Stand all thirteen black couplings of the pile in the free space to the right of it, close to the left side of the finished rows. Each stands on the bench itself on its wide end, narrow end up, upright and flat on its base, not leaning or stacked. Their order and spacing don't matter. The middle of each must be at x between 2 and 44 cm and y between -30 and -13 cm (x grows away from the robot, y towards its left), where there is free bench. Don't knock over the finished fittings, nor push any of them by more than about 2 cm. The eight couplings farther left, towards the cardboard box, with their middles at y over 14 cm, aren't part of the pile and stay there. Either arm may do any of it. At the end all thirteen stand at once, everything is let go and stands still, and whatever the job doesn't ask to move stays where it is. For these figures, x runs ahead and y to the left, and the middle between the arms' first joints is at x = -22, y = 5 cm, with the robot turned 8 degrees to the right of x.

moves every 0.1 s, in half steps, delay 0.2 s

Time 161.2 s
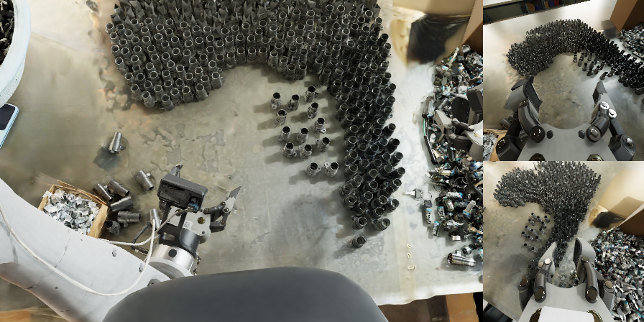C572 R592674329461550577590500545032e596574244 L488684303531528591594504466099e427603269

L494500500
hold
hold
hold
hold
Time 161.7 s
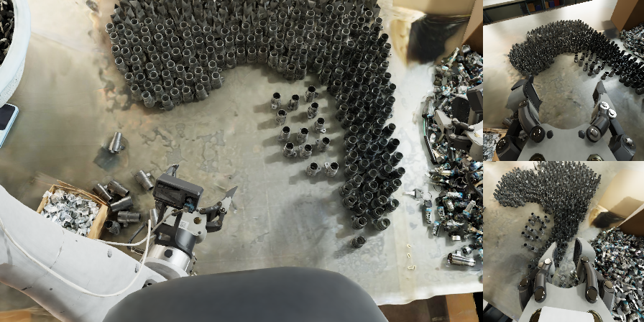C572 R592674329461550577590500545032e596574244 L487683303531528591594505466099e427602268

hold
hold
hold
hold
hold
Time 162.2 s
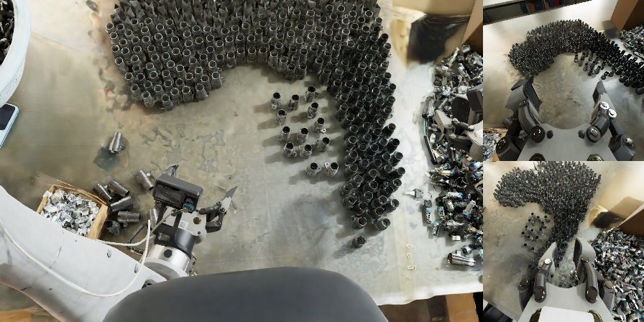C572 R592674329461550577590500545032e596574244 L487683303531528591594504466099e426602268

hold
hold
hold
hold
hold
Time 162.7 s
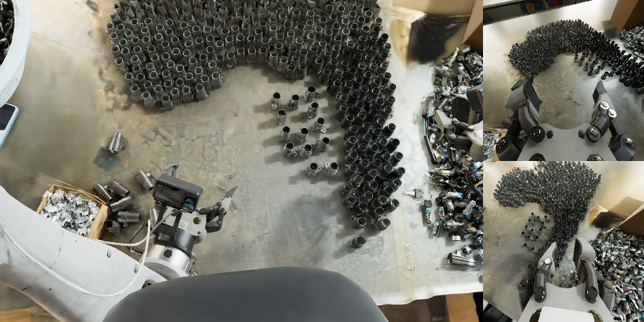C572 R592674329461550577590500545032e596574244 L487683303531528591594504466099e426602268

done
